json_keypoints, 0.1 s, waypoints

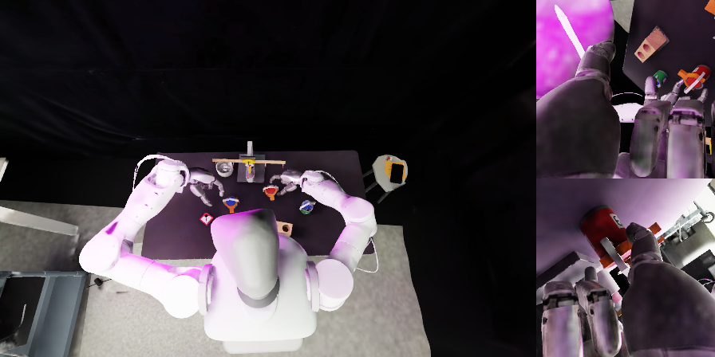R 461 -90 52, -28 58 -77, -89 -45 -1, 64, tips -50 -61 196, -47 -141 201, -24 -81 96, -2 -80 90, 17 -88 80. L 338 189 285, -60 -29 -75, 74 -57 -36, 53, tips -48 66 189, -47 135 195, -24 86 93, -4 87 86, 15 92 76. Camera 41 -14 1267, 36 -2 -93, -3 -100 2
{"right": {"points": [495.1, -159.6, 144.1, 499.0, -71.6, 52.3, 423.7, -109.2, 51.7], "thumb": [-50.1, -61.5, 196.2], "index": [-46.9, -141.0, 201.0], "middle": [-23.6, -80.9, 96.2], "ring": [-1.9, -80.3, 89.6], "little": [17.0, -87.6, 80.4]}, "left": {"points": [409.6, 224.5, 375.0, 364.8, 168.3, 272.2, 311.0, 210.2, 298.8], "thumb": [-47.7, 66.3, 188.7], "index": [-47.1, 135.1, 194.7], "middle": [-24.1, 86.5, 93.2], "ring": [-4.5, 86.7, 86.0], "little": [14.6, 91.8, 75.9]}}

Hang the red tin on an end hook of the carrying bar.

{"right": {"points": [489.3, -146.7, 126.3, 494.7, -58.2, 34.6, 417.0, -96.7, 33.8], "thumb": [-50.0, -61.7, 196.2], "index": [-46.7, -140.6, 201.0], "ring": [-1.9, -80.4, 89.5], "little": [17.0, -87.7, 80.3]}, "left": {"points": [410.1, 224.6, 375.2, 366.4, 167.7, 271.8, 310.6, 211.2, 299.2], "thumb": [-47.7, 66.5, 188.7], "index": [-47.0, 134.9, 194.6], "ring": [-4.4, 86.6, 86.1]}}
